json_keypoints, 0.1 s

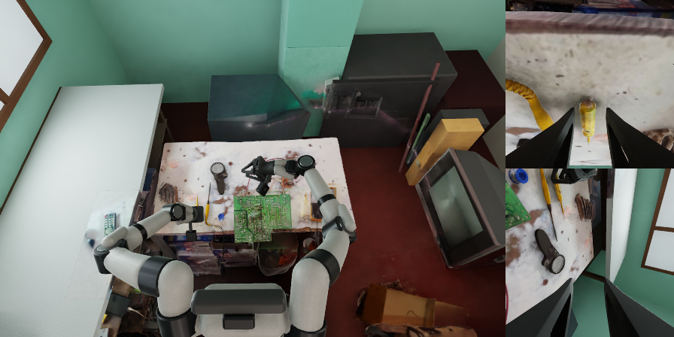R 531 9 231, 13 87 -47, 7 47 88, 32. L 440 245 17, 34 1 -94, -5 100 0, 32. Camera -83 -45 1239, 53 2 -85, 0 -100 -3
{"right": {"points": [515.1, -95.3, 288.0, 529.1, -3.0, 208.2, 532.8, 21.4, 254.1]}, "left": {"points": [399.0, 243.7, 129.5, 438.9, 271.5, 16.7, 441.3, 219.5, 16.8]}}

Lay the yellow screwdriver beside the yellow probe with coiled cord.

{"right": {"points": [515.1, -95.3, 288.1, 529.1, -3.4, 207.7, 532.9, 21.7, 254.9]}, "left": {"points": [398.8, 243.6, 140.2, 438.7, 272.1, 27.4, 441.2, 218.7, 27.5]}}
